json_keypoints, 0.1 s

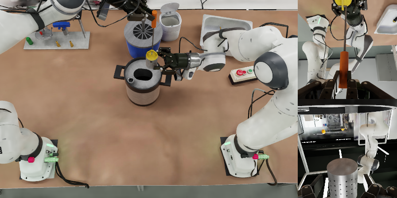R 339 -69 332, -15 96 25, -99 -16 0, 77. L 351 -54 603, -12 -84 -53, 99 -13 -1, 18. Camera -288 -23 1250, 42 -2 -91, -2 -100 2
{"right": {"points": [357.0, -183.5, 302.8, 386.6, -61.1, 332.6, 290.5, -76.4, 332.2]}, "left": {"points": [365.2, 46.5, 667.0, 370.1, -56.4, 602.8, 332.4, -51.6, 603.3]}}

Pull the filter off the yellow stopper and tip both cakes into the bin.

{"right": {"points": [357.0, -180.9, 304.0, 385.8, -58.7, 333.5, 292.8, -73.0, 333.4]}, "left": {"points": [365.4, 46.6, 666.9, 361.3, -55.2, 602.8, 341.5, -52.7, 603.1]}}
